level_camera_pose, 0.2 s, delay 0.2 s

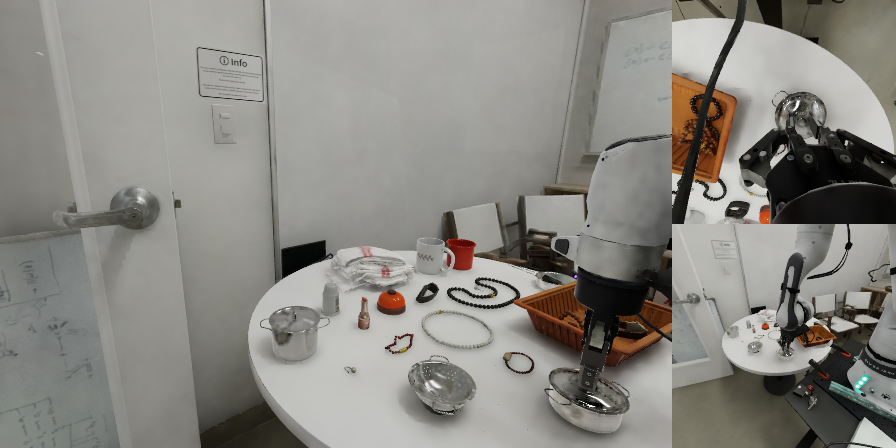R 378 339 434, -1 100 0, -65 0 -76, 29. Camera 403, 0 25 97, 100 -1 0
R594585358499600500435500424029

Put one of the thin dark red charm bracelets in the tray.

R593576362500600500416500446030
